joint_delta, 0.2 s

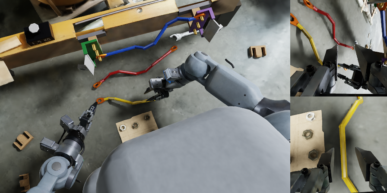R joints -64 58 -1 86 -11 -10 -58, 283 -54 85, -2 66 -75, 99 -10 -11, 34. L joints 103 -32 -11 -118 -113 -2 -3, 295 153 224, 63 -52 -58, 39 -44 81, 25. Camera 101 23 1206, 16 -6 -98, -35 -94 0

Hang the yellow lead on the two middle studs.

R503509495490494502505501 L502501500500500499498501
